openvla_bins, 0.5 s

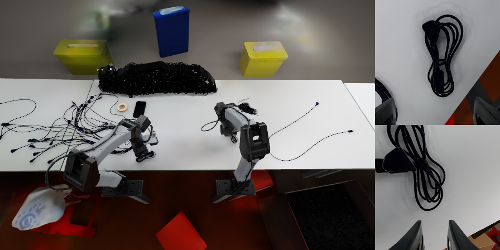R 271 61 994, 42 52 74, 90 -21 -37, 23. L -256 139 920, -3 53 85, 43 77 -47, 67. Camera 970, 2 -50 -87

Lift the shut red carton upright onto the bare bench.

127 123 118 128 128 129 61 128 128 128 128 128 128 176
